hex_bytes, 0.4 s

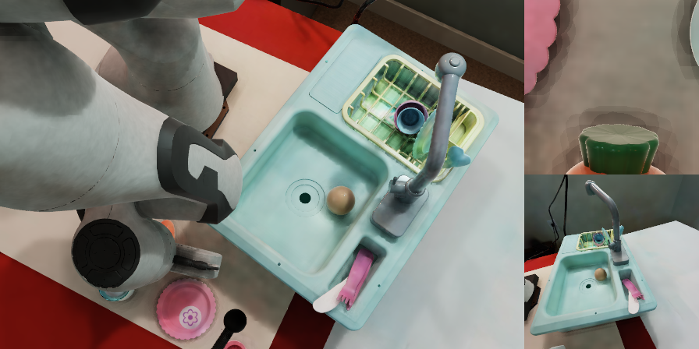R -159 802 116, -1 99 15, -97 -4 23, 55. Camera 828, 0 96 28, 100 0 0

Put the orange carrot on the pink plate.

8008008008008008007D4
